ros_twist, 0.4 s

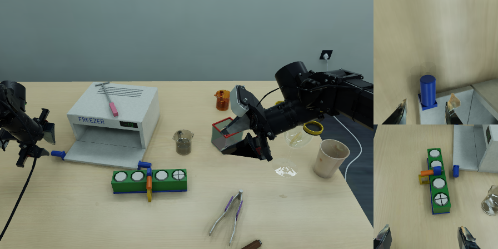R 381 -63 203, 5 83 -56, 100 -7 0, 61. L 504 431 58, 34 -5 -94, 93 -16 34, 35. Camera -34 30 605, 76 0 -65, -1 -100 0

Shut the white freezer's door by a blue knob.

right_twist: {linear: {x: 0.000, y: 0.000, z: 0.000}, angular: {x: 0.00, y: 0.00, z: 0.00}}
right_gripper: {position: 0.062}
left_twist: {linear: {x: 0.026, y: -0.007, z: -0.067}, angular: {x: -0.02, y: 0.00, z: -0.02}}
left_gripper: {position: 0.036}
